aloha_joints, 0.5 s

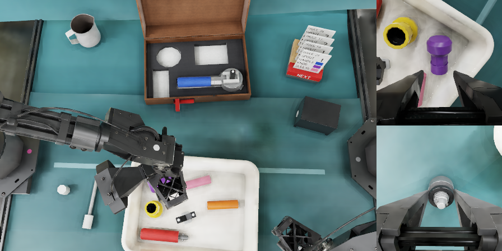R joints 40 5 37 1 47 -5, -198 -227 36, 0 0 -100, 72 69 0, 34. L joints -6 20 7 -4 69 148, -53 63 69, -5 10 -99, 90 45 0, 39. Camera -159 -11 792, 30 3 -95, 2 -100 -2
[-0.101, 0.356, 0.119, -0.065, 1.198, 2.590, 0.57, 0.697, 0.095, 0.637, 0.014, 0.818, -0.094, 0.49]

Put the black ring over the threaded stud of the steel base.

[-0.101, 0.356, 0.119, -0.065, 1.198, 2.590, 0.55, 0.697, 0.111, 0.641, 0.017, 0.784, -0.096, 0.00]
